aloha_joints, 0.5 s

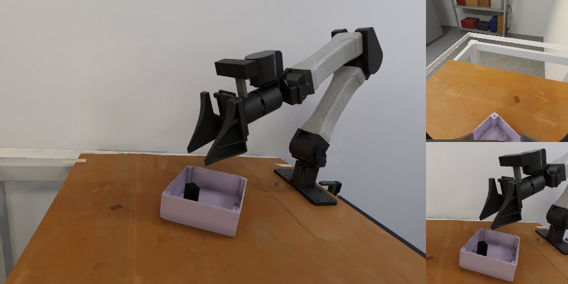R joints 16 63 28 11 -1 0, 328 96 119, 88 27 -40, 29 -96 0, 63. Camera 449 517 271, -30 -91 -28, -95 27 14
[0.279, 1.107, 0.491, 0.199, -0.013, -0.005, 0.84]

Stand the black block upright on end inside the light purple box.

[0.282, 1.060, 0.590, -0.089, -0.008, -0.007, 0.81]
